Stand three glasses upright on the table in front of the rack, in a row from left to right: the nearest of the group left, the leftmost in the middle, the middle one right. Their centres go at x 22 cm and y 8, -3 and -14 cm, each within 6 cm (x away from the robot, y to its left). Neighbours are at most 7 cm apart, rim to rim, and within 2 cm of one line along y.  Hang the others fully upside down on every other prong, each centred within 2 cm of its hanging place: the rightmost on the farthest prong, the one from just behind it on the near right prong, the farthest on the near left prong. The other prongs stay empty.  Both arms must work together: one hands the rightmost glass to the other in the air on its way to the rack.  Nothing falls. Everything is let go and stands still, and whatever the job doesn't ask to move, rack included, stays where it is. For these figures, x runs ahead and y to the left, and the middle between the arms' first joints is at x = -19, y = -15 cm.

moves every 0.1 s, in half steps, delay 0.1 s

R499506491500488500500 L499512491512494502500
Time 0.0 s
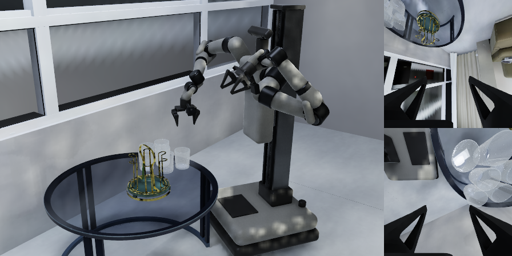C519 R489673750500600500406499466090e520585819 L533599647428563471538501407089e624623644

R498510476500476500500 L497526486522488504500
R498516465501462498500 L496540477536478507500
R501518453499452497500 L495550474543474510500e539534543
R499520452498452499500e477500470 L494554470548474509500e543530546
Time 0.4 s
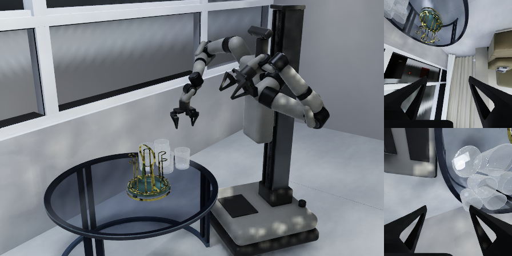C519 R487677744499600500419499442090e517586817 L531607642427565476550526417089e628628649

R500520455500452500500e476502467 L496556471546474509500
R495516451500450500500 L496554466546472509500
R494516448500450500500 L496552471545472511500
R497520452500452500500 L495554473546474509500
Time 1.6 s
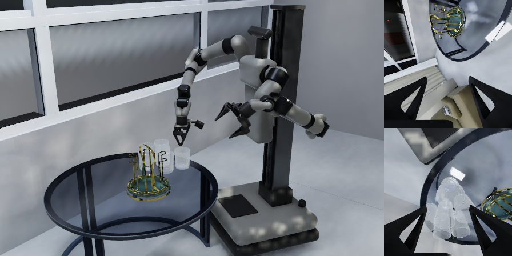C519 R485688724500600500490500401090e507594802 L528635623422562495562578505089e633646668

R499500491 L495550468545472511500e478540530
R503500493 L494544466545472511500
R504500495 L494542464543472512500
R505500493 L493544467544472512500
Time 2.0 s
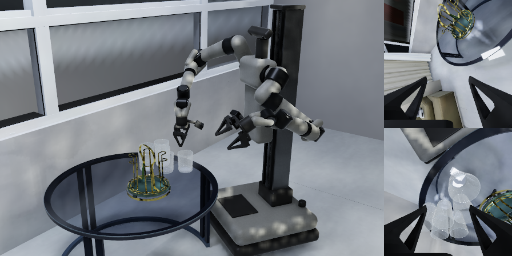C519 R484688724499600500491500400090e506595801 L527646616418558499552575541089e630652672

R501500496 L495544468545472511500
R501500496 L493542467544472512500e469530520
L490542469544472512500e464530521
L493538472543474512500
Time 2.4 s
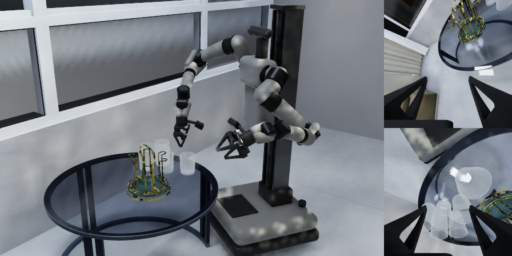C519 R485688723499600500491500400090e506595801 L526657609414552499534558574089e626656675

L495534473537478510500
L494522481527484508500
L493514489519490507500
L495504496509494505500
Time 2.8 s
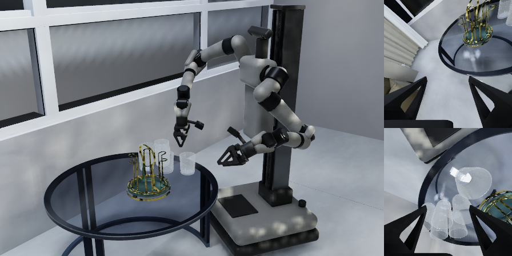C519 R485688723499600500491500400090e506595801 L526661605412548499524546586089e622659677

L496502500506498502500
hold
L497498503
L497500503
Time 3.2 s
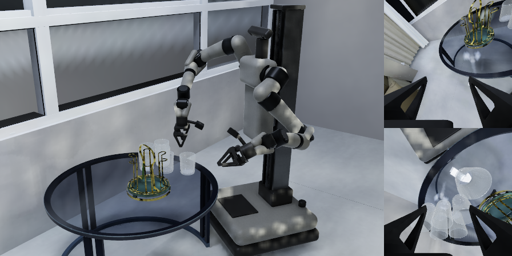C519 R485688723499600500491500400090e506595801 L525661604412548498523545586089e622659677

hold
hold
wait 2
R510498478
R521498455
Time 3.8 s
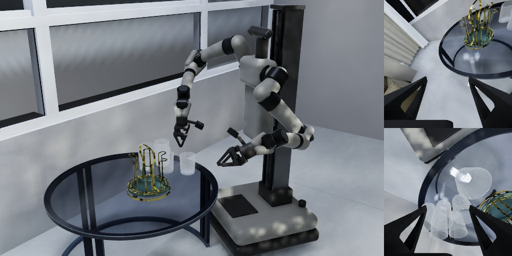C519 R485688723499600501491501400090e505596799 L525661605412547499523544587089e622659677

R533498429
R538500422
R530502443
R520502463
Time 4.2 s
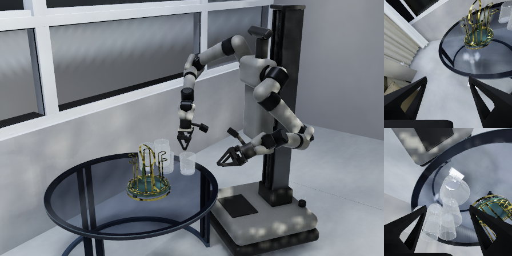C519 R492687708499600499493499400090e503600793 L525661605412547499523544587089e622659677

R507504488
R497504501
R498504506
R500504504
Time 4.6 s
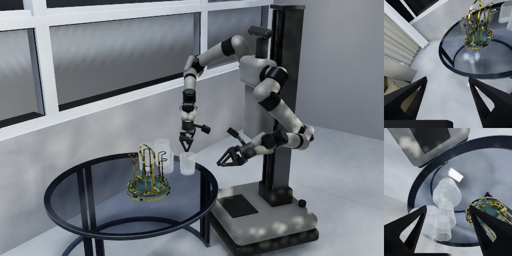C519 R492687706499600500492500400090e502601791 L525661605412547499523544587089e622659677

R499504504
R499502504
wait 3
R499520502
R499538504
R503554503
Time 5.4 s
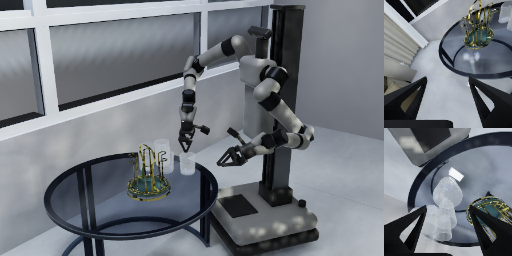C519 R490690708498600501491501400090e502603790 L525661605412547499523544587089e622659677

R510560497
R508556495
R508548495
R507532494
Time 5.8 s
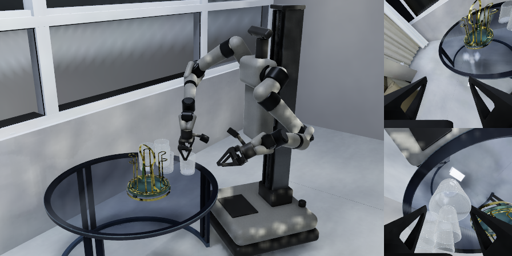C519 R491701708498600501490501400090e503608788 L525661605412547499523544587089e622659677

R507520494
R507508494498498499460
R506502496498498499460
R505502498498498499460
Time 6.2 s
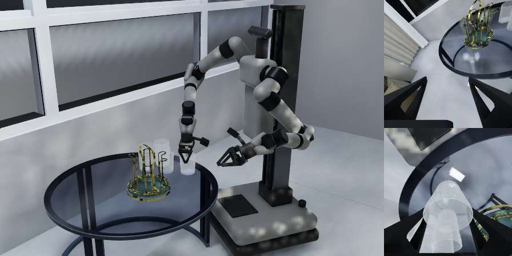C519 R491704708499600501490501400076e503610787 L525661605412547499523544587089e622659677

R505502498498498499460
R505502498498498499460
R504474495
R504444495
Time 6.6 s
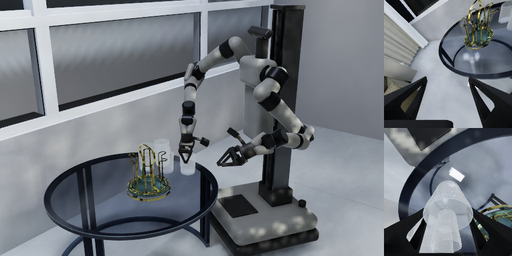C519 R493702707500600500492500400076e502609786 L525661605412547499523544587089e622659677

R507438458
R497452428
R505476391
R518490366
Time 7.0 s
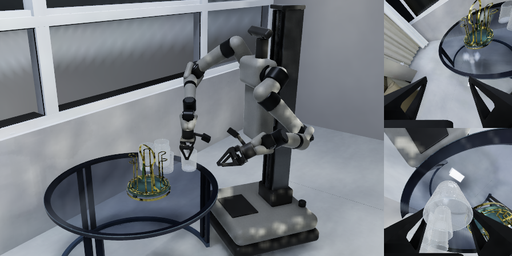C519 R493696693499600502491501400076e502611776 L525661605412547499523544587089e622659677

R525498355
R525502360
R522502361
R525500360
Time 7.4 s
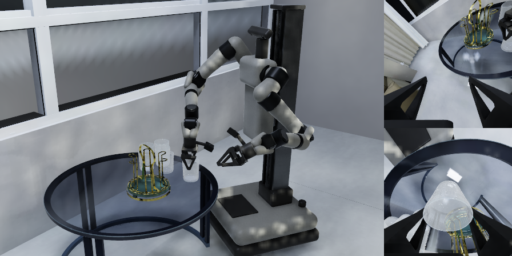C519 R496699668499600502491502400076e506617754 L525661605412547499523544587089e622659677

R528496369
R529494378
R523502410
R520510437
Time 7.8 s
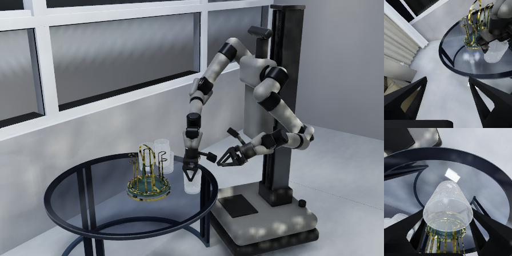C519 R498700650498600502491502400076e513618736 L525661605412547499523544587089e622659677

R512514464
R508518484
R504510491
R504502489
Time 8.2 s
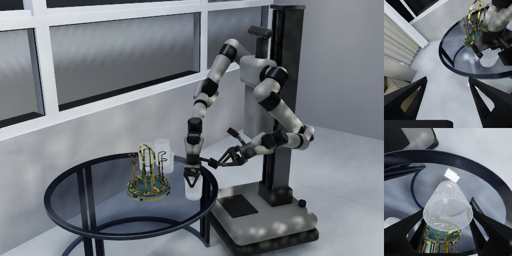C519 R499704646498600501492501400076e517618729 L525661605412547499523544587089e622659677

R502500494
hold
hold
hold
R501500498499500497516
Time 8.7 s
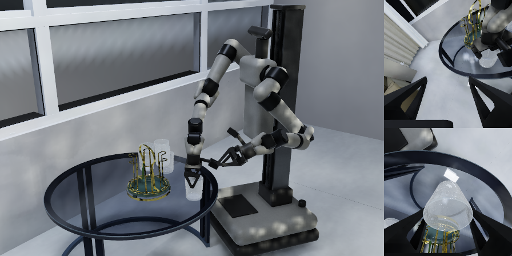C519 R499704646498600501492501400076e518618728 L525661605412547499523544587089e622659677

R501500498499500497516
R501500498500500500514
hold
hold
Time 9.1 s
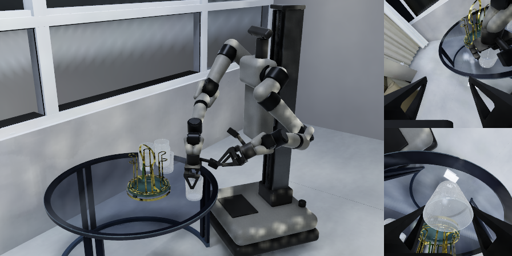C519 R500704645499600501492501400090e518618728 L525661605412547499523544587089e622659677

hold
hold
R499470502
R500440500
R493418512501502503500
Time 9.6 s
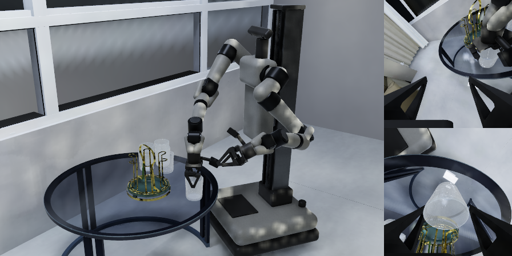C519 R501695644500600498492498400090e514616732 L525661605412547499523544587089e622659677

R484416530501506503500
R467452575504518501500
R455488609506528502500
R449514635508532501500
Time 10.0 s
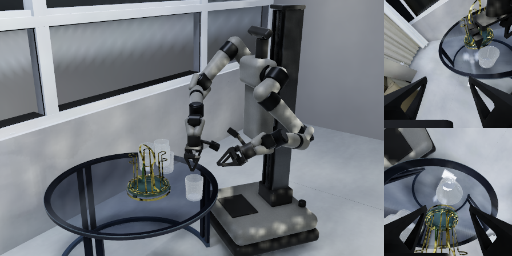C519 R499684652499600496483496402090e507613744 L525661605412547499523544587089e622659677

R449516637506532500500e462476607
R445508624504532500500e471468600
R437502615502532501500
R434504612502534501500
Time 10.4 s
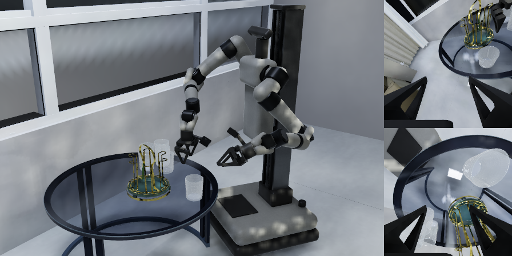C519 R488687680500600500459500409090e501610765 L525661605412547499523544587089e622659677

R430504612502534501500
R424502606502534501500
R423500603500532500500
R428500595500530500500
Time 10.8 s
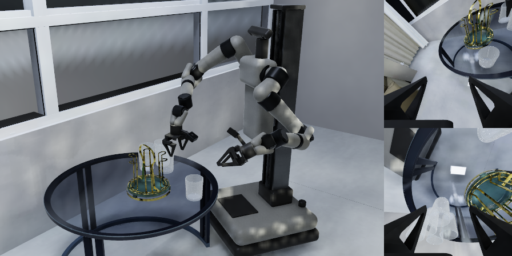C519 R473687699499600500440500420090e500607780 L525661605412547499523544587089e622659677

R435502589502528501500
R457504563500520500500
R472502541501514498500
R489500517501506498500
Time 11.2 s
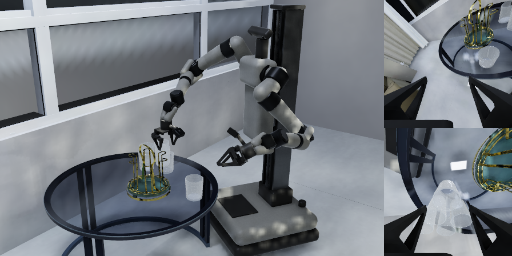C519 R465688710499600501431500428090e501606786 L525661605412547499523544587089e622659677

R497500507
hold
hold
R501518503
R500538504
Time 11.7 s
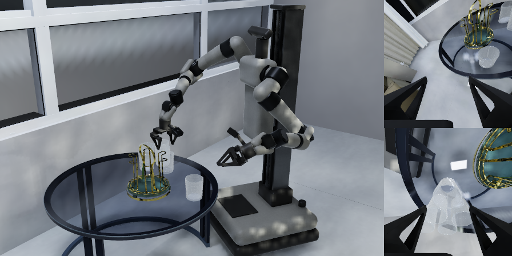C519 R465688711499600501430500428090e501607787 L525661605412547499523544587089e622659677

R500556506
R505560498
R505554493
R504548495
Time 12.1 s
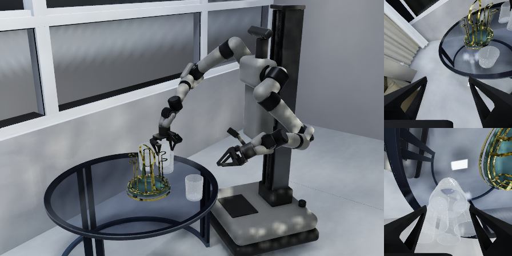C519 R464699712500600501429501429090e502611786 L525661605412547499523544587089e622659677

R504532495
R503520497
R500508496497498501460
R500502496499500502460
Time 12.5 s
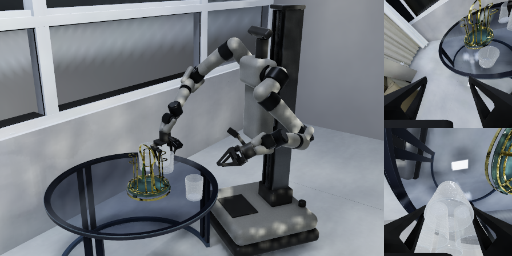C519 R465704712500600501430500429076e502614784 L525661605412547499523544587089e622659677

R501502498500500500460
R501500498500500500460
R500502500500500500460
R502502501500500500460
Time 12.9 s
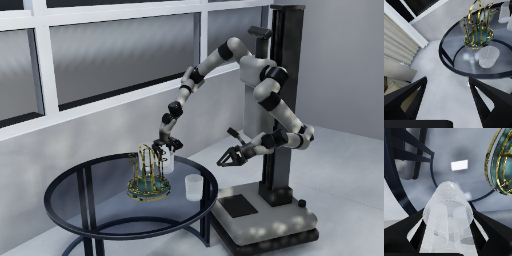C519 R465704712500600501430500429076e502614784 L525661605412547499523544587089e622659677

R505476493
R506448485
R530440473
R546444468
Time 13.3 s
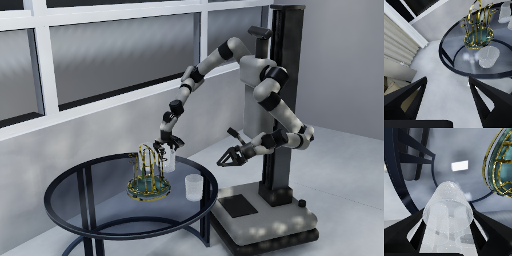C519 R469696707499600499429499429076e502613784 L525661605412547499523544587089e622659677

R577474461
R593500458
R582508437
R564504411
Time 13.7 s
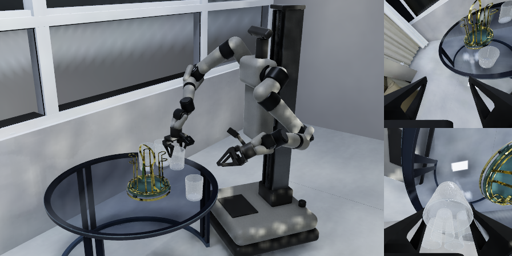C519 R485697699500600501429501429076e502614777 L525661605412547499523544587089e622659677

R544502399
R531502396
R524504396
R521502399
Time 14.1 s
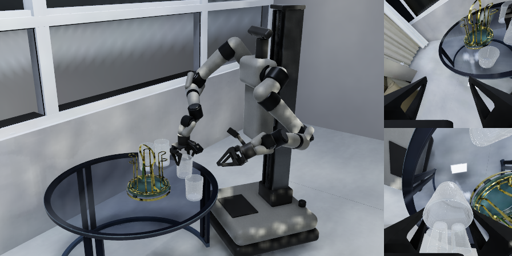C519 R489699682499600501429500429076e504618764 L525661605412547499523544587089e622659677

R514508424
R510514446
R504518474
R500518487
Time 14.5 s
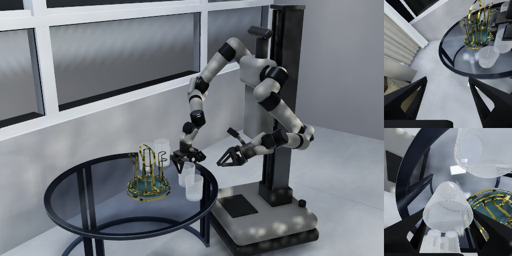C519 R491703672500600502429501429076e507621752 L525661605412547499523544587089e622659677

R498512495
R497502492
R499502497
hold
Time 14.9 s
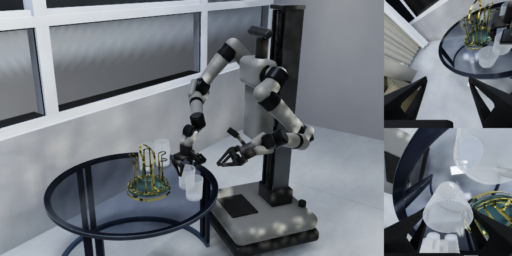C519 R491704671500600501430501429076e507622751 L525661605412547499523544587089e622659677

hold
hold
R498500499500500500516
R498500499500500500516
R498500499500500500514
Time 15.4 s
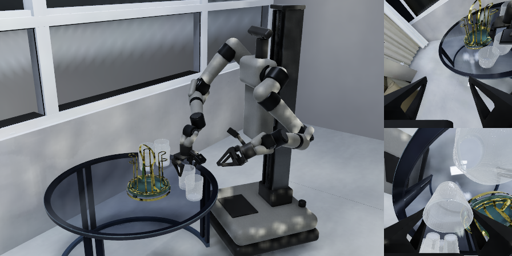C519 R491704671500600501430501429089e508623751 L525661605412547499523544587089e622659677

hold
hold
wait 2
R500466500
R500434500
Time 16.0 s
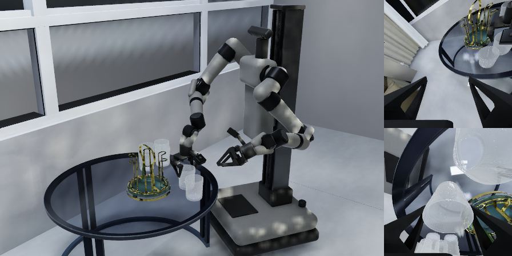C519 R491703671500600500430500429090e507621752 L525661605412547499523544587089e622659677

R491412518500506500500
R481412540502514501500
R455452590504532501500
R443488622504546500500
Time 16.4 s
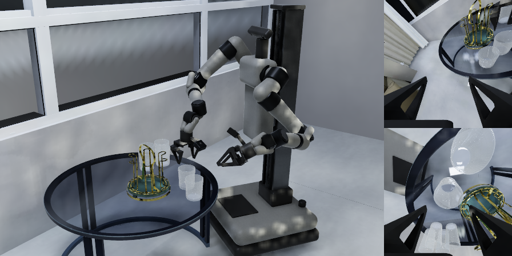C519 R487685678498600499421498439090e503615762 L525661605412547499523544587089e622659677

R440512642505552498500
R443514641503552497500
R447508636501550498500
R447508634503550499500
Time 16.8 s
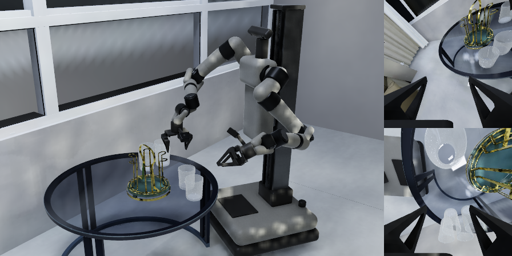C519 R477686701499600499406498466090e502614777 L525661605412547499523544587089e622659677

R449512637503550497500
R451512635501550496500
R452512638503552499500
R454512639503552497500
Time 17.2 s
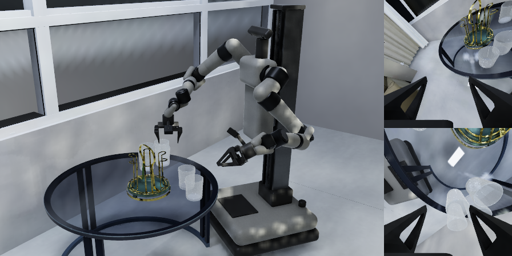C519 R465686726498600500400498501090e505616793 L525661605412547499523544587089e622659677

R462512624501546496500
R464510613503540497500
R482512581503528497500e513496533
R490508554501520496500
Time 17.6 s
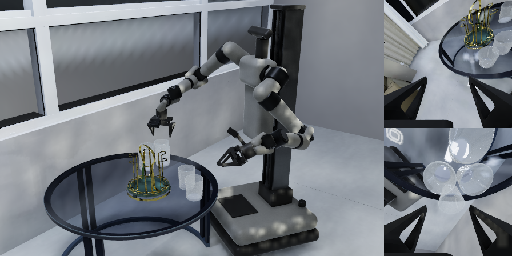C519 R457687747499600500404499528090e508617803 L525661605412547499523544587089e622659677

R496504528501510498500
R501504515
R509506505
R507504505
